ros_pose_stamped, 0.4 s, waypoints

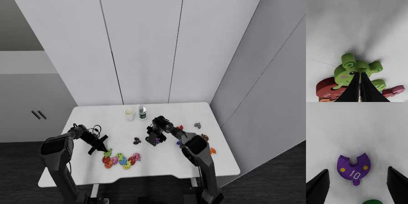R 361 -63 50, 5 7 -100, 61 79 9, 69. L 303 268 27, -19 -51 -84, 67 -69 27, 0. Camera -81 -15 880, 69 -4 -72, -5 -100 1
right_pose: {position: {x: 0.3613, y: -0.0632, z: 0.0499}, orientation: {x: 0.322, y: 0.946, z: 0.042, w: 0.014}}
right_gripper: {position: 0.0690}
left_pose: {position: {x: 0.3030, y: 0.2682, z: 0.0265}, orientation: {x: 0.901, y: 0.330, z: -0.184, w: 0.216}}
left_gripper: {position: 0.0000}

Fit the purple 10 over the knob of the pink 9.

right_pose: {position: {x: 0.3700, y: -0.0742, z: 0.0470}, orientation: {x: 0.310, y: 0.950, z: 0.028, w: 0.019}}
right_gripper: {position: 0.0681}
left_pose: {position: {x: 0.3013, y: 0.2694, z: 0.0228}, orientation: {x: 0.902, y: 0.329, z: -0.183, w: 0.210}}
